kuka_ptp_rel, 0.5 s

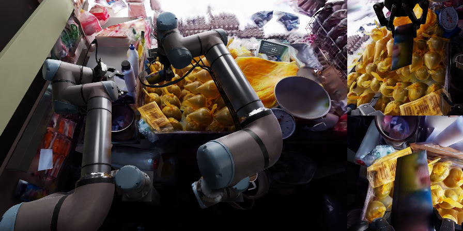R joints 111 -87 78 -92 -90 101, 471 74 541, 16 6 -98, 97 18 17, 63. L joints 101 -112 112 -110 -134 -96, 396 275 551, 38 -62 -68, -92 -27 -27, 87. Camera -167 18 1177, 52 3 -85, 1 -100 -3

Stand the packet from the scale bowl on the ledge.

R: PTP_REL {A1 0.47, A2 0.50, A3 -0.50, A4 -0.12, A5 -0.12, A6 -0.04}
R: GRIP(22.9)
L: PTP_REL {A1 -3.36, A2 1.12, A3 2.52, A4 -7.17, A5 0.60, A6 -4.47}
L: GRIP(87.6)
